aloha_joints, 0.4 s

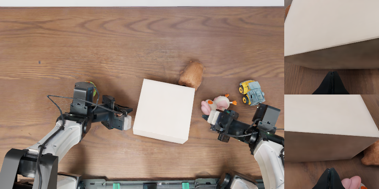R joints -22 67 23 -25 -57 -87, 229 -189 91, 49 71 -51, 87 -38 32, 2. L joints -12 84 28 4 51 86, 262 72 78, 25 -82 -51, -82 11 -57, 2. Camera 34 34 879, 33 -1 -94, -1 -100 1
[-0.202, 1.470, 0.489, 0.064, 0.882, 1.505, 0.02, -0.382, 1.166, 0.398, -0.444, -0.997, -1.525, 0.02]

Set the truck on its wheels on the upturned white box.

[-0.188, 1.319, 0.515, -0.141, 0.639, 1.204, 0.46, -0.431, 1.161, 0.574, -0.593, -0.752, -1.257, 0.46]
